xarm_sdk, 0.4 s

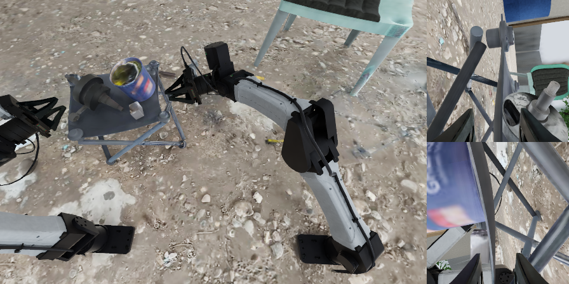R 421 158 170, -22 96 -19, -4 -21 -98, 26. L 359 503 175, 89 -44 -12, 4 -18 98, 36. Camera 54 5 573, 45 2 -90, 4 -100 0
right.set_servo_cartesian([421.4, 157.8, 170.4, -101.1, 5.1, 12.2])
right.set_gripper_position(226)
left.set_servo_cartesian([359.5, 503.1, 174.6, 96.9, -8.3, 63.0])
left.set_gripper_position(312)

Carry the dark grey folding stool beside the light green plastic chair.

right.set_servo_cartesian([416.8, 165.3, 171.3, -101.5, 5.1, 12.2])
right.set_gripper_position(229)
left.set_servo_cartesian([364.0, 494.4, 174.8, 96.9, -8.4, 61.7])
left.set_gripper_position(313)
